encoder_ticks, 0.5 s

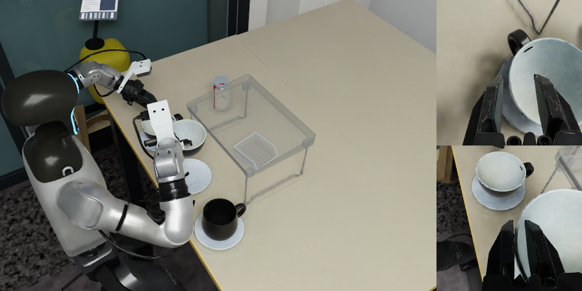R joints -54 -40 21 -32 69 72 8, 266 29 184, 33 81 -49, 94 -31 13, 10. L joints -19 72 -4 4 -59 49 -38, 324 242 100, 63 -49 -60, -48 -86 20, 27. Camera -50 -730 1020, 36 58 -73, 85 -52 1
1428,1595,2282,1679,2829,2864,2139,10,1834,2870,2008,2089,1381,2608,1614,27

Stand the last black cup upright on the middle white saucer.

1539,1582,2446,1697,2612,2686,2229,0,1834,2870,2008,2089,1381,2608,1614,27
